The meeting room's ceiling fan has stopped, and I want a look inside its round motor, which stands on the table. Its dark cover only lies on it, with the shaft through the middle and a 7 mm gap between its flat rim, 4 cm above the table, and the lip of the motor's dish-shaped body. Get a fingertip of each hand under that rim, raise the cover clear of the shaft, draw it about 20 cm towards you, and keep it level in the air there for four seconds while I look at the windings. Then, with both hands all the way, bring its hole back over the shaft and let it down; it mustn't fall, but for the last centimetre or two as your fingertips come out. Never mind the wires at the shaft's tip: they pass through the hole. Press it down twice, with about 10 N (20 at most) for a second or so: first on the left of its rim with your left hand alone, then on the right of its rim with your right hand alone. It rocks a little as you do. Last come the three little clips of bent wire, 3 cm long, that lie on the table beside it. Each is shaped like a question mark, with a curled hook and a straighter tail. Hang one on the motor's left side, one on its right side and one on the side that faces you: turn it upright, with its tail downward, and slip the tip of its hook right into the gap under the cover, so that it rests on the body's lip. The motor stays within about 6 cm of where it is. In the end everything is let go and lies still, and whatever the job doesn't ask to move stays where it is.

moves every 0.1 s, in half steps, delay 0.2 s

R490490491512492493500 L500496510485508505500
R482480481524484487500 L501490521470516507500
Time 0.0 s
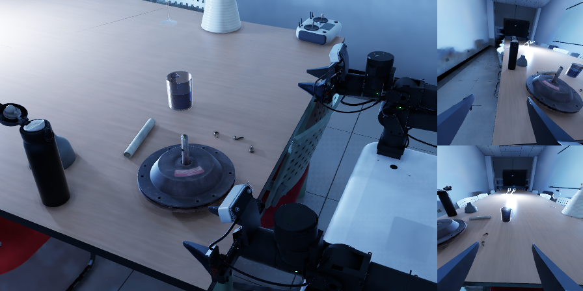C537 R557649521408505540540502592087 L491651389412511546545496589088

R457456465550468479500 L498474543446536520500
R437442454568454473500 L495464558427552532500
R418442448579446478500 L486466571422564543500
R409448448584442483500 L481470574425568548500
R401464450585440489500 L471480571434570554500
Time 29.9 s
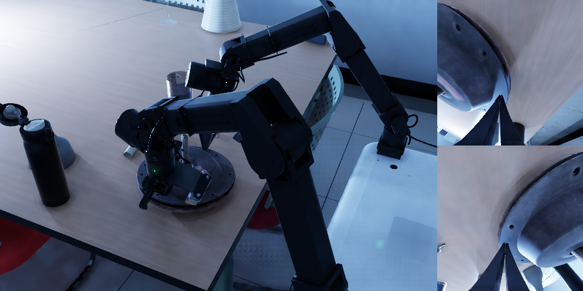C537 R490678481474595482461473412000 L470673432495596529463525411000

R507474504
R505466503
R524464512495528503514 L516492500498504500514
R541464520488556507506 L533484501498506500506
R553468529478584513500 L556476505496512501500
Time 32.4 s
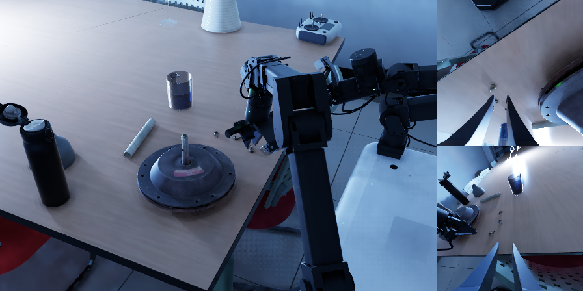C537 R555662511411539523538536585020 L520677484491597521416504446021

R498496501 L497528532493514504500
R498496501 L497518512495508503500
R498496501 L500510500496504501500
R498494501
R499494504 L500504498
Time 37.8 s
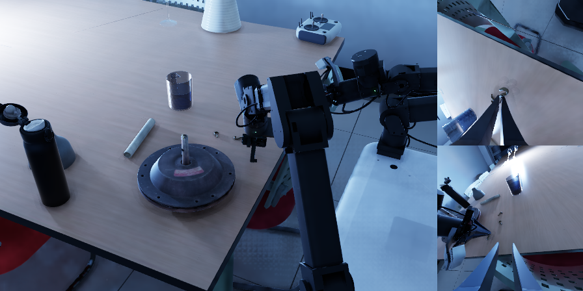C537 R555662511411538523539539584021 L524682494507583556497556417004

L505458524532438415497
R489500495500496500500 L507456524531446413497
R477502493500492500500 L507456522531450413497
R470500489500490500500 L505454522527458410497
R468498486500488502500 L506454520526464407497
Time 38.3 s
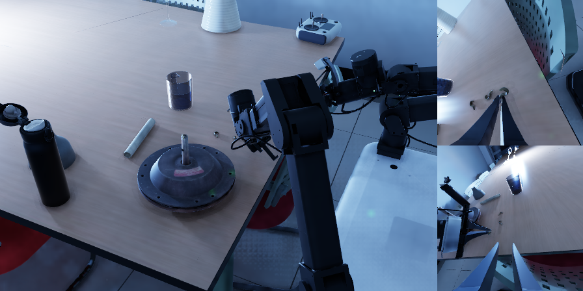C537 R554663511411539523538539584021 L525680497516562576570547447004

R459498480501484502500 L505460515520480441497
R448496476501482504500 L504476509510492474497
R443494472501480504500 L504480507506500491497
R440488474503480507500 L504484507507502496497
R450490476503488507500 L504484507507502497497
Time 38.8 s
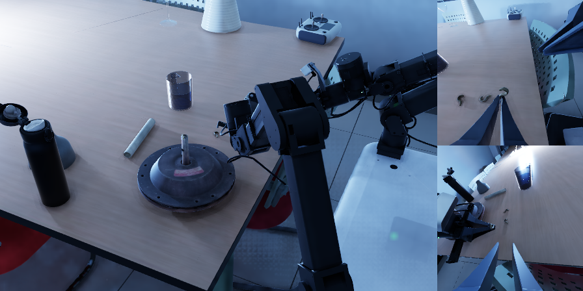C537 R545666507410542513530539587021 L525675499521545587594514469004

R460494476503494507500 L504484507506502499497
R465498482 L503488505
R467498484 L501490502
R476494490 L501492502
R485494494 L500496502
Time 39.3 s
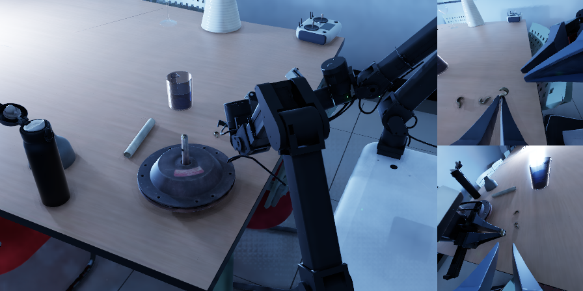C537 R536667501409541506523538590021 L525674499522544587594514469004

R488496497
R489498495
R492496498
R496494501
R496494501
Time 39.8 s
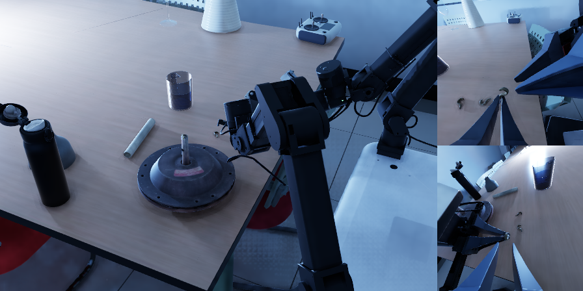C537 R533668499408540506523538590021 L525674500523543587594514469004

R496496501
R498496501
R498496501
hold
hold
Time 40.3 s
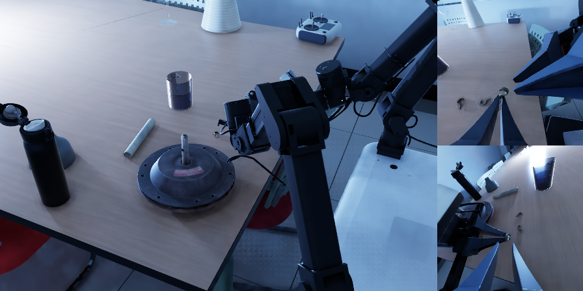C537 R532667499408539506523538590021 L525674500523543587594514469004

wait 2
R498502501 L500500500497494487497
R494506501504500499500 L500500500494488474497
R491508502506500499500 L500498500492484465497
R489506504508500500500 L500500500490484463497
R487504503506500501500 L500500500493490476497
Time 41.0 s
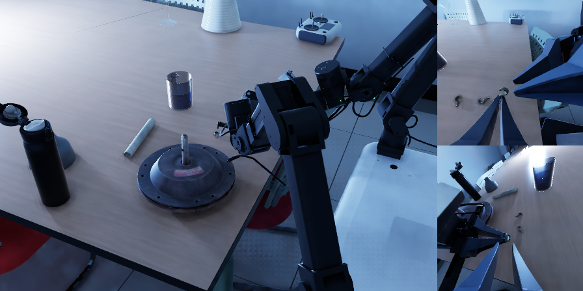C537 R532668499408540507523537590021 L525674500523543588596504473004

R484504500 L500500500496496489497
R485504501
R487502501 L499504498
R492500500502498500488 L499504498
R494500499502498500488 L499504498
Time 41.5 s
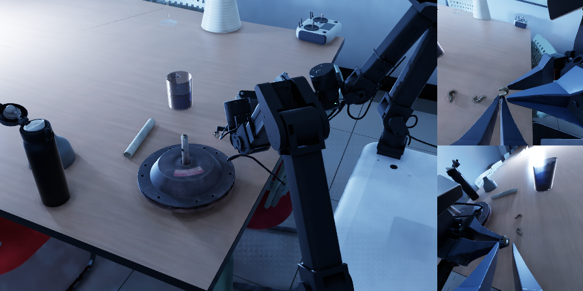C537 R528669500409539508524535591021 L525673500523542588597491479004

R498500500502498500486 L500504498
R500502500502500500493
hold
hold
hold
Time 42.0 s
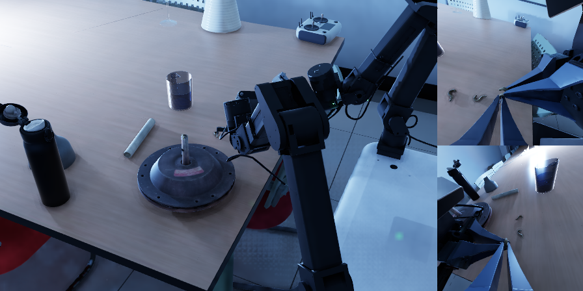C537 R527669500408539508523535591005 L525673500523543587597490479004

hold
hold
hold
hold
hold
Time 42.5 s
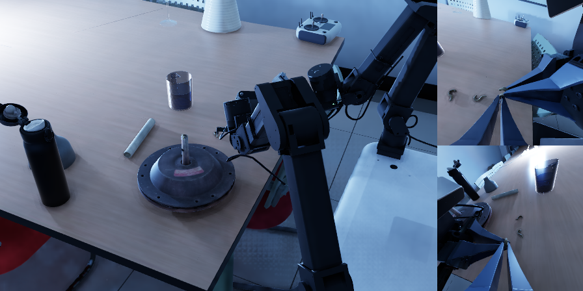C537 R527669500408539508523535591005 L525673500523543587597490479004

hold
L500500500500500500516
L500500500500500500516
L500500500500500500512
R499500496
R499500496
R499500496
hold
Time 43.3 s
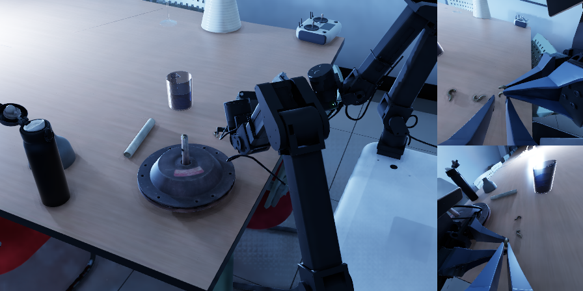C537 R527669500408539510524534591005 L525673500523543587597490479019

L496496491
L494492482
R504500499 L493486478
R509498498 L493484478
R508498494508484492496 L496488481500496498500
R502500490519470482496 L500490484499494496500
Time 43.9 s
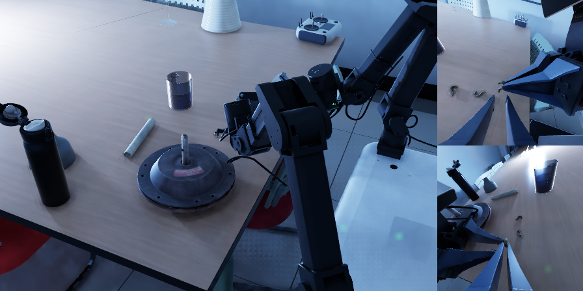C537 R528669500408538509523534591005 L525672497523543587597489479019

R474510481534440471496 L504488476495484486500
R450522476541416464496 L505484468492474480500
R443528470537402472496 L509480455489460469500
R447530465529398482496 L509478443485450459500
R449528465517400498496 L510478439488444456500
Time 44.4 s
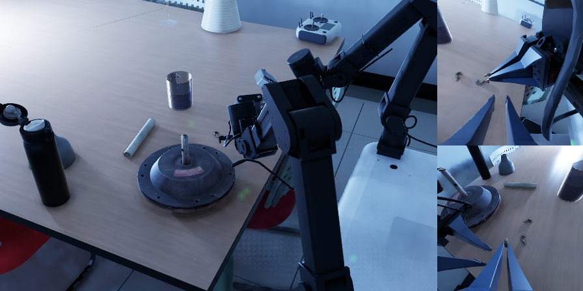C537 R520669498418554482489515598005 L526670489517546587597479492019

R449522465506402508496 L508482438490442456500
R452516466493410523496 L506488446493448461500
R456512467482418533496 L503490453496454466500
R471512465484450523496 L500494463498462473500
R484508461491478510496 L501496469499470479500
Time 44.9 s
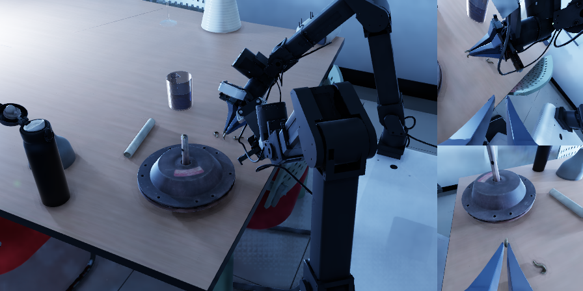C537 R504675493446553435425504566005 L530665475497551586582452532019

R487502466495492503496 L498498483498482489500
R488500474 L496500493499490496500
R495502485 L494502499
R498500489 L496502499
R502498492 L496502499
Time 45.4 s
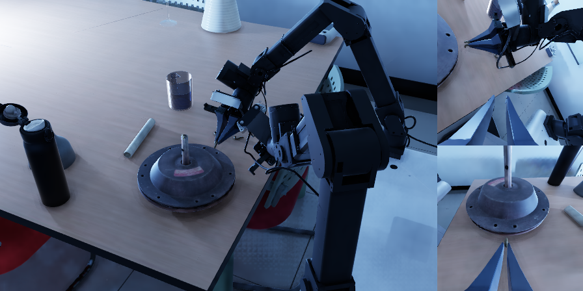C537 R499678487453547425415501553005 L530664470489552585569443544019

R503500495 L496502499
R503500497
R505500497
R505500497
R505500497
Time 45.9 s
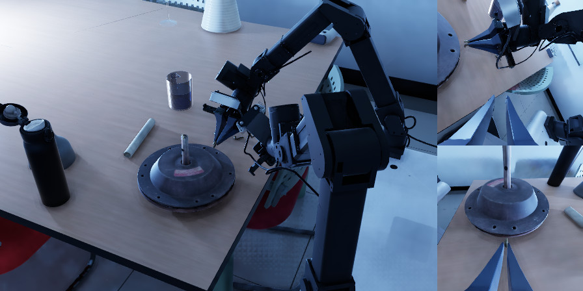C537 R499678486453546425415501553005 L530664470488553584569443545019

R503500497
R503498497
hold
hold
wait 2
R499508494
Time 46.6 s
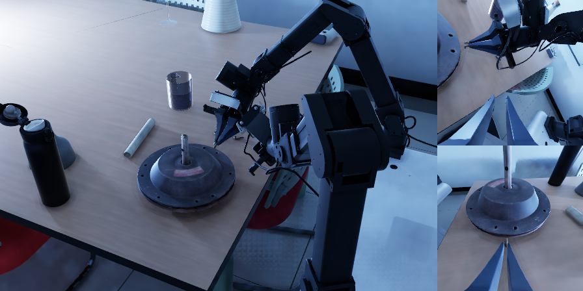C537 R499678486454546424415502553005 L530664470488552584569443545019

R498514489
R495516486
R491514488
R488512491
R489510493
R490508498
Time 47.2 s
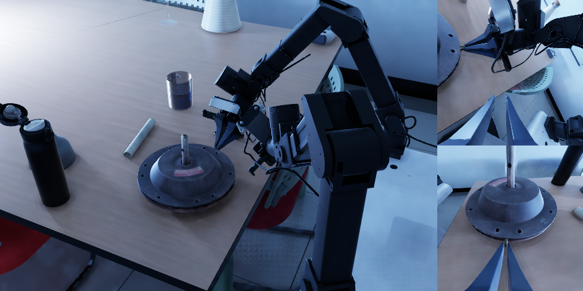C537 R499681483455545423415503552005 L530664470488552584569443545019

R492506500
R493506503
R493506503
R493506503505502503496
R493506503505502503496
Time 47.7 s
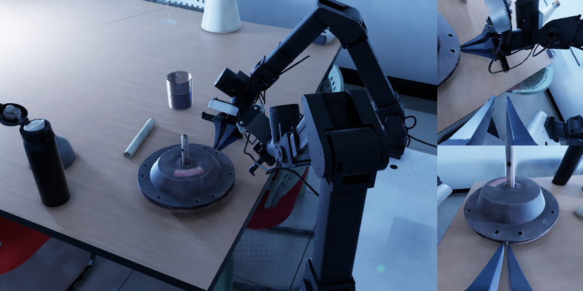C537 R498681482455545423415504552005 L530664470488552584569443545019

R493506503
R493506503
R493506503
R493506503
R493506503504502501523
R493506503504502501523
R495504503504502501515
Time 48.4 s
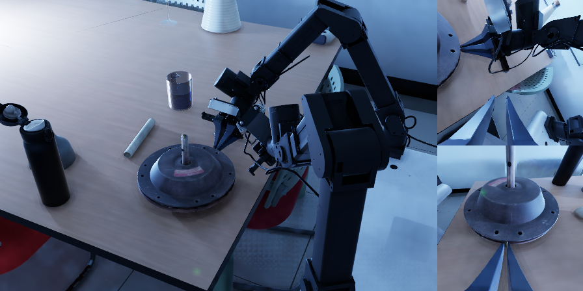C537 R498681482454545423415503553008 L530664470488552584569443545019

hold
R500496502
R502496500
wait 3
R508498510
R513498522
R524494537
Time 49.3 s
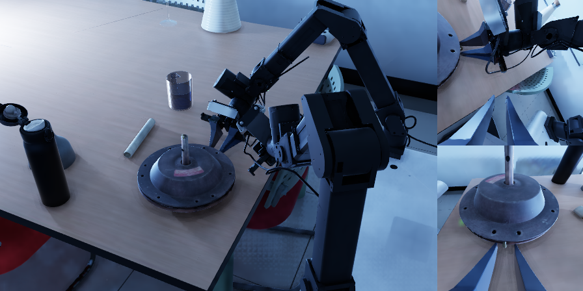C537 R497682482453546425415502553026 L530664470488552584569443545019

R533490543
R537488546499504485500
R539488544503510472500
R536496539512530441500
R534506539520546414500
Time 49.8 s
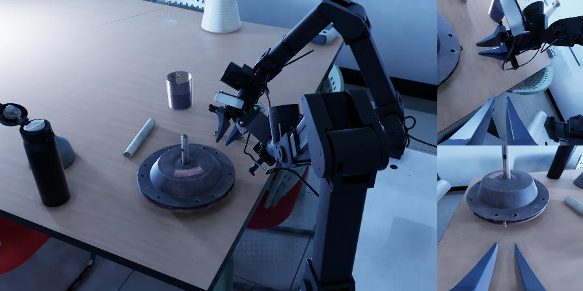C537 R503681491453549426417506556026 L530664470488552584569443545019

R535514535528560406500
R542520532532564407500
R541518534540568415500
R540516538545572422500
R543520537553572432500
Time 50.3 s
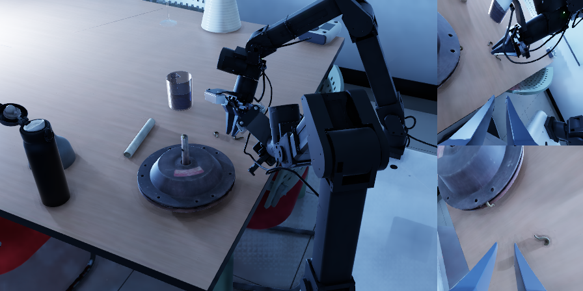C537 R509680500472585456457530586026 L530664470488552584569443545019

R544518539561572440500
R532512528542546463500
R521508517518522484500
R512504511506508493500
R506504508
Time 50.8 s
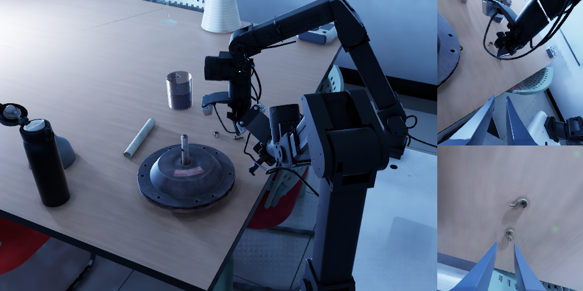C537 R515682505500600498508502600026 L530664470488552584569443545019

R507504506
R505504505
R503504503
hold
hold
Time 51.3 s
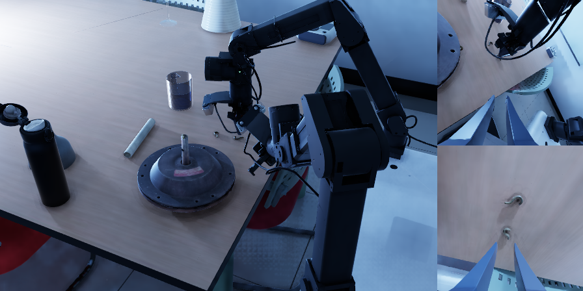C537 R516682506502600499510501600026 L530664470488552584569443545019

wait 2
R503514503500506500494
R507528506500510500494
R505534505500508500495
R499532504
R498524501
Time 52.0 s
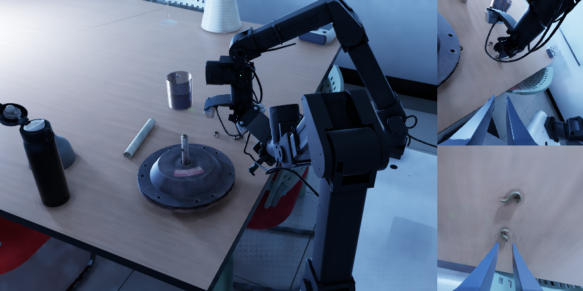C537 R517685507503600500513500599021 L530664470488552584569443545019

R498518501
R498508501500502502481
R498508501500502502481
R498508508504502501494
R500508508
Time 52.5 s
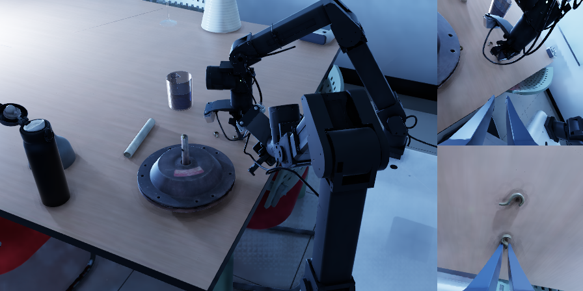C537 R517688506502600498515502599006 L530664470488552584569443545019

R500508508
R500508508
R500508508
R500508508
R500508508
R500508508
R500492508
R500478508
R508466500492492515497
R513456489481484530497
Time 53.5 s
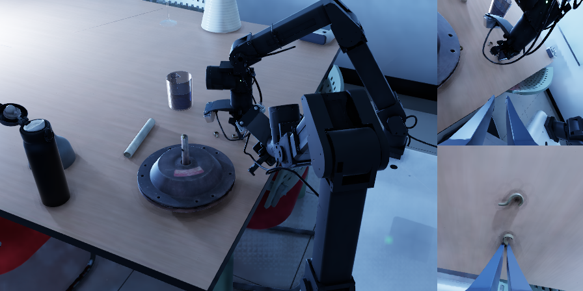C537 R517688506503600499515501599004 L530664470488552584569443545019

R514458477470470557497
R514470466466458576497
R511472462473448590497 L491500510
R505466462481444598497 L485500521
R503460462494440603497 L481498526
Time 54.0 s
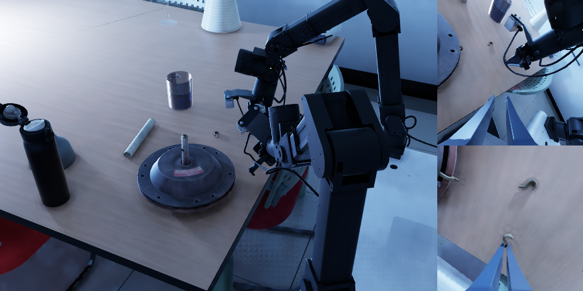C537 R525682503471593479495521598004 L530664470488553584569443545019

R507458463504440608497 L481498526
R498464475505460573497 L482502533
R488470489505480538497 L482504541500500500500
R488478497502492517497 L482504543
R497490495500496508497 L482504543
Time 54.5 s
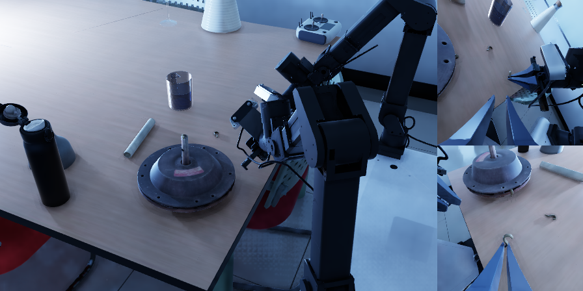C537 R528678496433560457451508587004 L526665477487552584569444546019

R499492494499496506497 L496508536
R497492495499496504497 L508510529
R497492495 L513510524
R499494498 L516508526
L510504521
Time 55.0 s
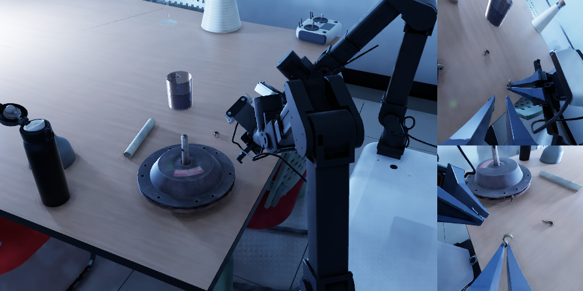C537 R527677496431557455449505586004 L524668486487553584569444546019

L503500513
L502496511
L504496511
L502496509
L499496506
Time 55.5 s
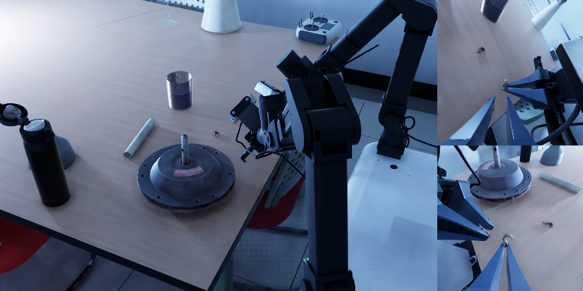C537 R527676496431557455448505585004 L526670489488553584570445546019

L497494503
L497494503
L497494503
L497494503
L498496501
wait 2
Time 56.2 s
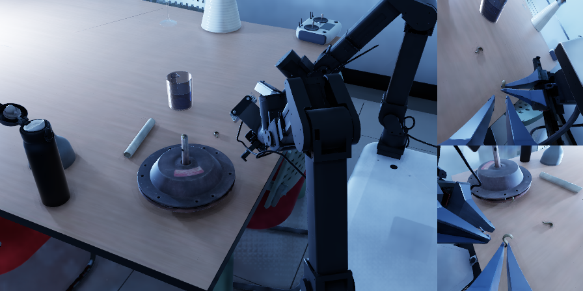C537 R527676496431557455448505585004 L526670490488553584569444546019

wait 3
R500500500510492509498 L499496504502496500500
R500500500521484515498 L499494506
R500500500527480517498 L498496510503496503500
R500502500527480517498 L500500510503496503500
R502504500516486510498 L500504510
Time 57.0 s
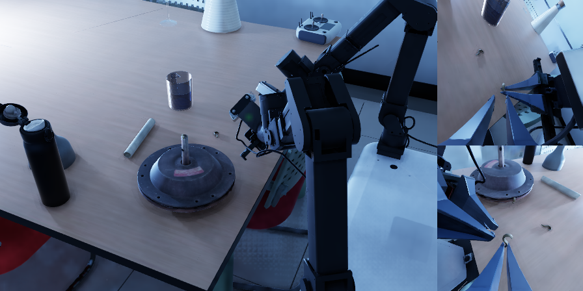C537 R527676496431557455443495582004 L526669491485552584568444546019

R500504500507494504498 L499504512
R500504500 L499504512
L500506510
L501506506500500500481
L501504502500500500481
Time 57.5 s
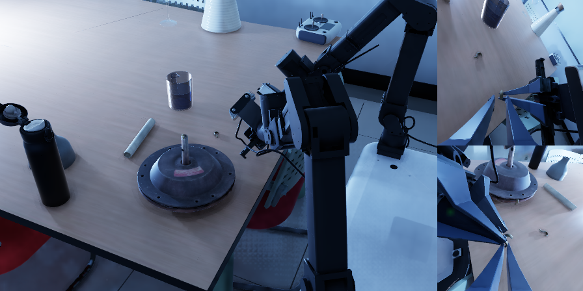C537 R527676496431556455437484576004 L525669493483550585568444547019

L501502502500500500493
hold
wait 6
R500500500500500500517
R500500500500500500517
R500500500500500500512
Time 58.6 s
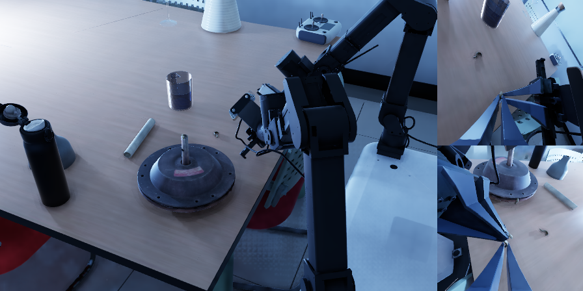C537 R527676496431557455437485576006 L525670494483550585568444547005

hold
hold
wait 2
R509492504
R518486510
R522484511 L501500496
